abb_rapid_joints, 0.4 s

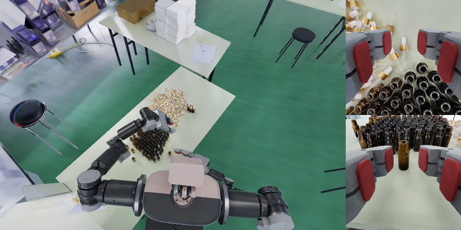R joints -109 73 -156 103 -45 -11 -145, 330 56 45, 43 84 -32, 88 -47 -2, 47. L joints -140 -98 145 -73 -36 81 11, 534 75 71, 25 -37 -89, -93 -34 -12, 49. Camera -89 38 1300, 51 3 -86, 8 -100 1
T_ROB_R: MoveAbsJ [-109.3,72.7,-156.5,103.2,-45.0,-10.8,-144.5], vmax, fine, tool0;
T_ROB_R: g_MoveTo 47.3;
T_ROB_L: MoveAbsJ [-140.0,-97.7,144.7,-73.5,-36.2,81.4,11.1], vmax, fine, tool0;
T_ROB_L: g_MoveTo 49.1;

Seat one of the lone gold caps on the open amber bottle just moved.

T_ROB_R: MoveAbsJ [-109.0,72.6,-156.5,103.2,-44.8,-10.4,-144.4], vmax, fine, tool0;
T_ROB_R: g_MoveTo 46.6;
T_ROB_L: MoveAbsJ [-140.4,-98.0,144.5,-72.1,-36.8,81.2,11.7], vmax, fine, tool0;
T_ROB_L: g_MoveTo 47.6;
